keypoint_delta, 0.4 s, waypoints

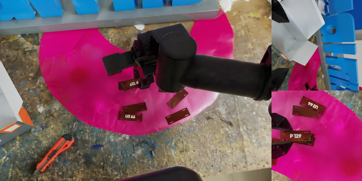R -15 809 276, -16 99 -5, -33 -1 94, 28. L -480 554 47, 20 58 79, 97 -1 -24, 103. Camera 850, -3 96 29, 100 4 0

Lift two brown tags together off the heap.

R481503558501501509503501487
